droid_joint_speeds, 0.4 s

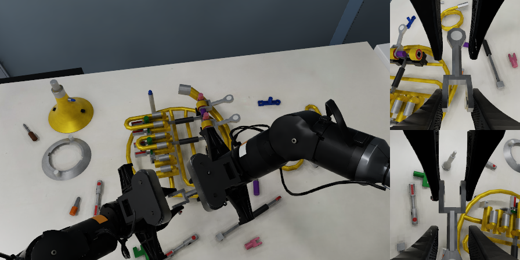R joints 37 83 -59 33 47 -90, 219 -12 204, 11 56 -82, 93 23 28, 28. L joints -36 62 -32 -62 19 93, 209 42 186, 35 -73 -59, -93 -23 -27, 26. Camera -5 37 736, 54 -9 -83, -17 -99 0

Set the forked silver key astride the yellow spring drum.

[0.03, 0.05, 0.02, 0.02, -0.07, -0.02, 0.71, 0.00, 0.00, 0.00, 0.00, 0.00, 0.00, 1.00]
